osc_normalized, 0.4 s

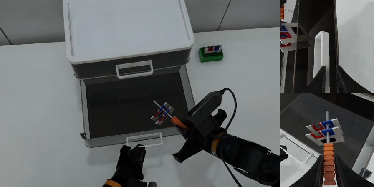R 215 -106 221, 55 44 -71, 61 -79 -1, 14. L 179 4 147, 77 -49 -41, -49 -3 -87, 13. Camera 5 23 950, 39 -4 -92, -9 -100 0

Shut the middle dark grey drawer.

[-0.150, -0.130, 0.024, -0.002, -0.003, -0.007, 1.00, 0.000, 0.000, 0.000, 0.000, 0.000, 0.000, 0.84]
